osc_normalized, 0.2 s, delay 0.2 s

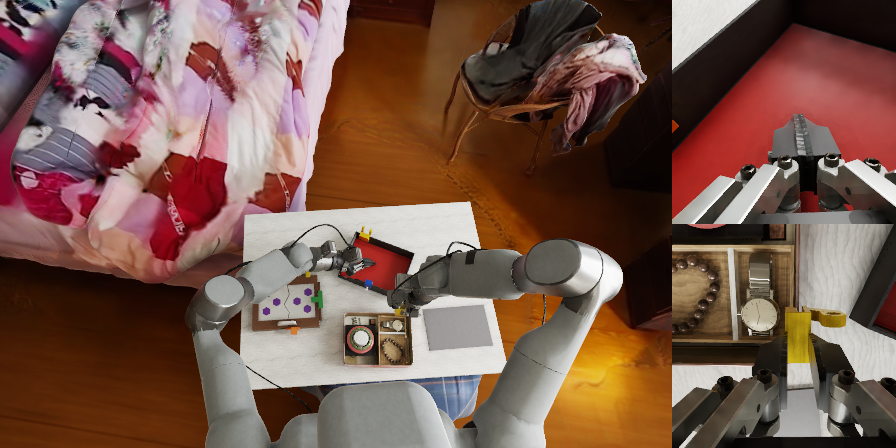R 377 -162 109, 1 13 -99, 100 -8 0, 16. L 556 -98 42, 11 -80 -59, -99 -13 -1, 0. Camera 49 49 1391, 44 -2 -90, -6 -100 -1

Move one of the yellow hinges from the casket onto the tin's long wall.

[-0.001, 0.001, -0.021, 0.000, 0.000, 0.000, 0.79, 0.000, 0.000, 0.000, 0.000, -0.008, 0.000, 1.00]
